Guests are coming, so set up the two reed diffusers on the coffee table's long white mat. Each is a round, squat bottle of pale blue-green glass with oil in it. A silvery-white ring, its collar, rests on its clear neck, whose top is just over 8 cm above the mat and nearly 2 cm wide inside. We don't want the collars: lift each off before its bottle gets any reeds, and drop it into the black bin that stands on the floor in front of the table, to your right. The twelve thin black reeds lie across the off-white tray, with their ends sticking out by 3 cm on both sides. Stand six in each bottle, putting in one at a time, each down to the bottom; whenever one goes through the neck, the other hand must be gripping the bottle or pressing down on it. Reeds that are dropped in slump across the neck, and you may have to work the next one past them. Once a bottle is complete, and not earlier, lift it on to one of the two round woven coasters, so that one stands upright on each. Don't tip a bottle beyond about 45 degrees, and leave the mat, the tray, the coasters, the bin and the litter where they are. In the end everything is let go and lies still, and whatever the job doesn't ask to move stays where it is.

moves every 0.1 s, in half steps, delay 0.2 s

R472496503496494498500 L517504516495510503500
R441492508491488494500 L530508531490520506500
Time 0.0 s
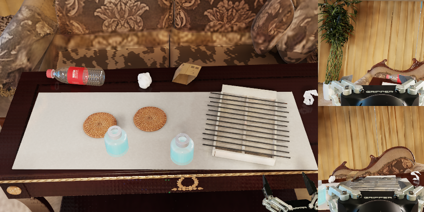C547 R577698379488497599599511513103e585724217 L393683357481493598598490518103e423714197

R427480511493484492500 L532508537487524510500
R428476513496484493500 L531508535487524510500
R428480513494486494500 L531508535489524509500
R428480513493486492500 L532510537488524507500
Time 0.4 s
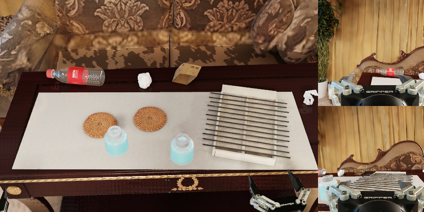C547 R566698380479504598598509520103e589724221 L400684363496500600600496504103e413712201

R427480514495486491500e542494557 L530512538486524508500
R429480515496486493500e546490561 L530510538487524510500
R426484512493484492500 L529510536489522509500
R428484516493486492500 L531512535488522507500e422448545
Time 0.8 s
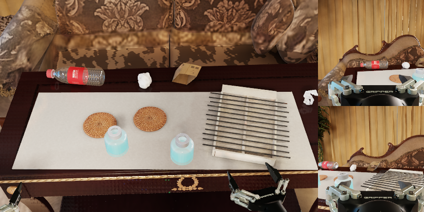C547 R552696383471511595596505529103e594725231 L407686370514509599599502485103e399707209

R426482517495486496500 L534512536486524508500e418436550
R426484517495486496500e538482578 L532514537486524511500
R430488519494488494494e546472584 L530514538486524508500
R433490520495488491494 L529512536486524508500
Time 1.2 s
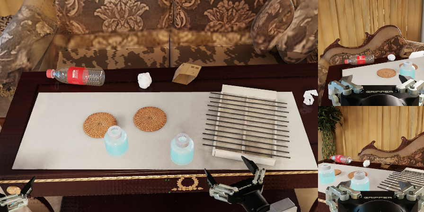C547 R538695385462518591592504538103e598724244 L415688377531519593594506468103e384697220

R428490520494486494493 L527514537486522508495e438414564
R431492521495486491500e553442599 L529512536486522508495e440400567
R434494522495488491494e543440598 L529516536487524510500
R432494523495488491500 L527514537487524510500
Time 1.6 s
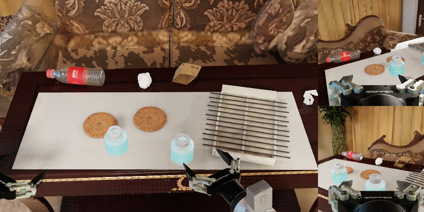C547 R523694389455524586589503546096e606718261 L423689385546529584587507451101e372682233

R431494525496488493494 L527514533489520509500
R461494517498494497500 L507510524492510507500
R461496517498494497500e505464555 L507516524491514508500e511552552
R444498520494492494495e500454573 L524512532488522507500
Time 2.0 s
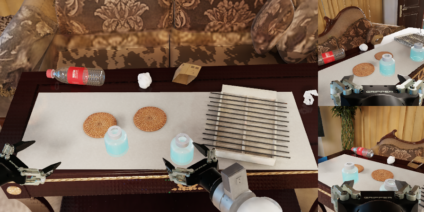C547 R511694393449530581585501553090e610709279 L430691391557538573577508437099e364663249

R437494527496490493495 L532506541487522506500
R432496527497490495492 L530504542489520505500
R435500528494490494494e480454575 L530506542489522505500
R441498526494492494492e482450570 L526508538488520507500e527498591
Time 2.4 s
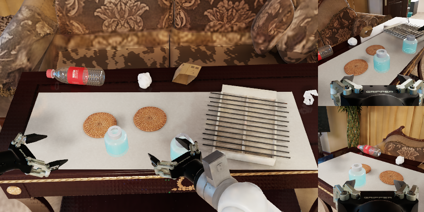C547 R499694397446534577582501558084e609702291 L436694397564548560565506425099e368674264

R454494528499494494494 L520506532490516506500e521484574
R460498519498494497500 L516506526491512505500
R479498512 L508506516496506500500
R482498509499498498495e507458526 L506504513496506500500
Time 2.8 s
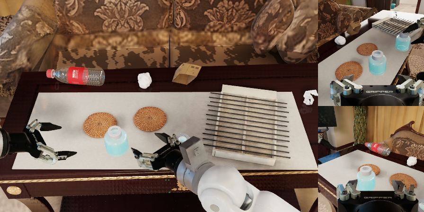C547 R488694401442539572578500562076e604695303 L442695403570555546553503415099e374675281

R477498509499496498495e508448533 L507504512495508503500
R485494514 L511502514497506502500e508482528
R487498510 L507504512497504502500e504480518
R483498506499498498500e502462522 L503504510497504502500
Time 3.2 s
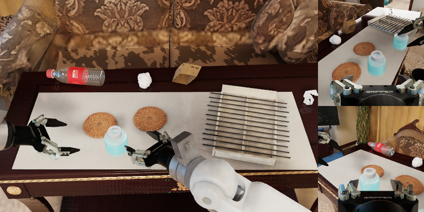C547 R484695403441540570577501564072e604689308 L444695406571557540549501413099e377674288

R485496507e506450525 L505502509498506501500
R491494512502498496500 L505504509498506501500
R489498509 L505504509497504502500
R494496506e501474513 L503502505e501486509
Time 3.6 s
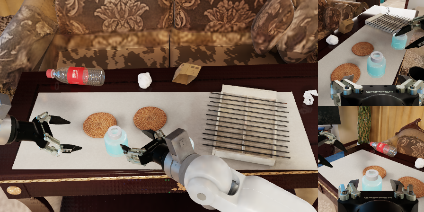C547 R480695404441541569576501565071e603683312 L445696408572559537545500411099e378672292

R498496504e505474509 Le497488502
R503496505 L496502500
R502496503
R501494502
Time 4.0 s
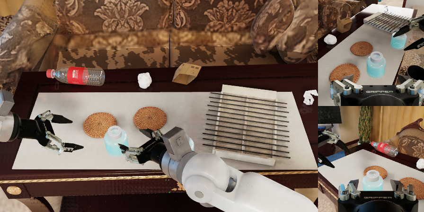C547 R479695405440542569575500566071e603680314 L446696408572560535544500410099e379670294

R501494502
hold
hold
hold
